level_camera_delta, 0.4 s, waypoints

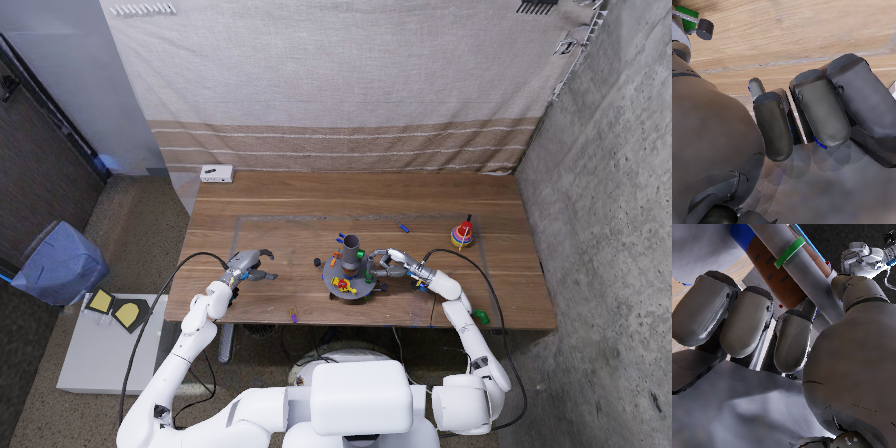R 100 1211 591, -93 19 -30, 30 -3 -95, 18, tips -46 -151 229, -45 -175 230, -22 -142 136, 2 -144 130, 17 -149 127. L -240 1194 583, 45 89 8, -28 5 96, 58, tips -79 136 216, -78 204 217, -40 150 120, -16 154 117, 1 158 112. Camera 1402, -1 84 54, 100 2 0

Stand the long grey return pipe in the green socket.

R501501498501539503482t500500500i500500500r500500500 L500500500500500500502t500500500i500499500l500500500
